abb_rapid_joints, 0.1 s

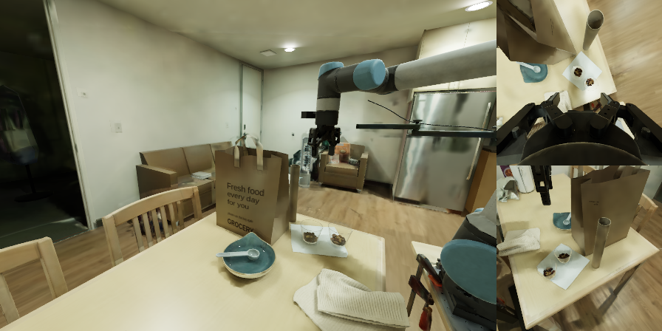R joints -207 -99 102 -93 -90 -2, 436 -74 361, -1 0 -100, -43 -90 0, 85. Camera 286 660 485, 53 -81 -23, -84 -55 1
MoveAbsJ [-207.2,-99.0,102.5,-92.8,-90.1,-1.9], vmax, fine, tool0;
g_MoveTo 84.9;

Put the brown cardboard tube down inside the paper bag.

MoveAbsJ [-209.3,-85.3,92.2,-96.4,-89.9,-18.7], vmax, fine, tool0;
